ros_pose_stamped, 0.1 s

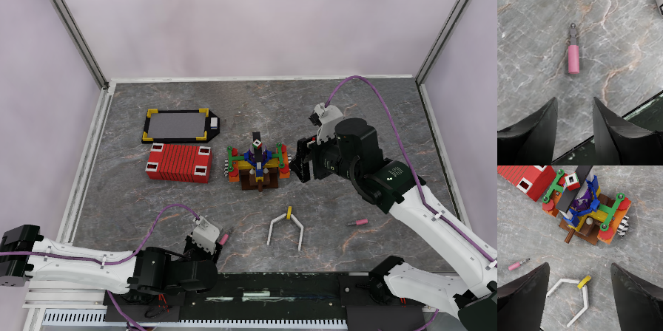R 258 -98 246, 66 56 -50, 54 -82 -21, 59. L 95 132 47, 69 -42 -60, -52 -85 0, 32. Camera -172 6 956, 50 3 -86, 1 -100 -3
right_pose: {position: {x: 0.2582, y: -0.0976, z: 0.2464}, orientation: {x: -0.844, y: -0.199, z: -0.443, w: 0.229}}
right_gripper: {position: 0.0595}
left_pose: {position: {x: 0.0950, y: 0.1320, z: 0.0470}, orientation: {x: 0.860, y: -0.242, z: 0.433, w: 0.121}}
left_gripper: {position: 0.0317}

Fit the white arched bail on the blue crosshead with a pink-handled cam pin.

left_pose: {position: {x: 0.0970, y: 0.1333, z: 0.0512}, orientation: {x: 0.856, y: -0.237, z: 0.443, w: 0.120}}
left_gripper: {position: 0.0324}
